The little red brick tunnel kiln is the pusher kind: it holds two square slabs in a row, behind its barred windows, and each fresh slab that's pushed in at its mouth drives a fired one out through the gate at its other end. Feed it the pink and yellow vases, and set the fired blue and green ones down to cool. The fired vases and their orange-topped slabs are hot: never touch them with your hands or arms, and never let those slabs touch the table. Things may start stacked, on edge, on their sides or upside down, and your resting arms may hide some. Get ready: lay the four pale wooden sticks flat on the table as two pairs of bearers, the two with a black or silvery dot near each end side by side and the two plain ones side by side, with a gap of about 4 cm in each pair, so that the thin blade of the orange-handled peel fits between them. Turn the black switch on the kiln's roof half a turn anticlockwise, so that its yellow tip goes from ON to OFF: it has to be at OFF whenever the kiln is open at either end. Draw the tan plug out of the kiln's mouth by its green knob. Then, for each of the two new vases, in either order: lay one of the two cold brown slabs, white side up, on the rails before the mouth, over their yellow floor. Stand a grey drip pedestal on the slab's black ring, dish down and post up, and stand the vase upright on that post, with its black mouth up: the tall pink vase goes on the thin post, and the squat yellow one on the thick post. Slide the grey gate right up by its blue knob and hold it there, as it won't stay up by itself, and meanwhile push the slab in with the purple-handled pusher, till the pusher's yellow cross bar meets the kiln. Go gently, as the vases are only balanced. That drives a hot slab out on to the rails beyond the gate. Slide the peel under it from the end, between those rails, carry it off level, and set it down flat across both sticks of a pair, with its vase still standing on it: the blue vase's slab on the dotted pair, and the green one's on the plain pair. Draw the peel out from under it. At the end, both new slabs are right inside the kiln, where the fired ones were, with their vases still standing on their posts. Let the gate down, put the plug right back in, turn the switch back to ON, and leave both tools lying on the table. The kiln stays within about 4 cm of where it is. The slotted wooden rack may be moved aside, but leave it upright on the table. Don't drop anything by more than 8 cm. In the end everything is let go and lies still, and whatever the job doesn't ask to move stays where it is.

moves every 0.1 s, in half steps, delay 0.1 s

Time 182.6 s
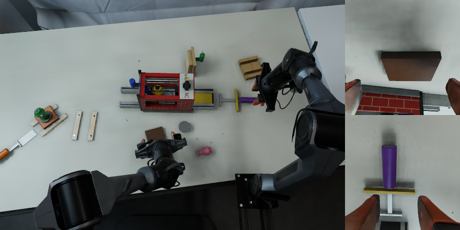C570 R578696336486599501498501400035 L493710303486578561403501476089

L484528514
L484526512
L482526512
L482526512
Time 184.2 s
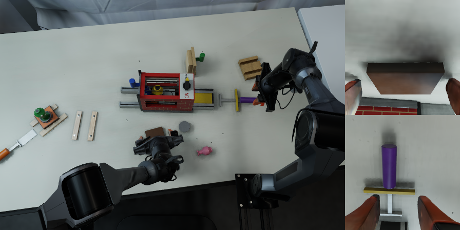C570 R578696336486599501498501400035 L490715307484578560403499475089

hold
R489490494504494501540 L500500500500500500464
R475482490510486503540 L500500500500500500464
R462472483517478506533 L500500500500500500478
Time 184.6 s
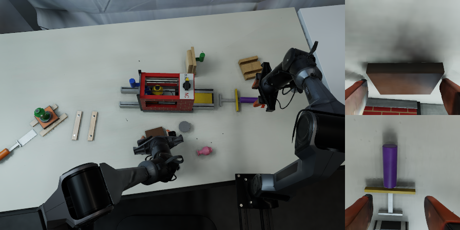C570 R577694336486599502499502400059 L490715307484578560403499474069

R453468477521470507514 L502500500500500500491
R447466474523466507500 L502500500500500500491
R445464476525466508500 L500500500500500500491
R445466474523466509500 L500470500500498498490
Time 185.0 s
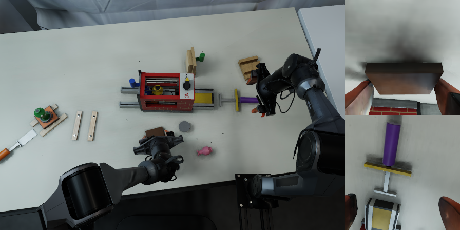C570 R571688332482598511514513402082 L490715307484578560403499474063

R445466474523466509500 L498440498501498496490
R460480482517476506500 L498442500
R460480482517476506500 L498442500501494482490
R456476480519474507500 L500444498500490468490
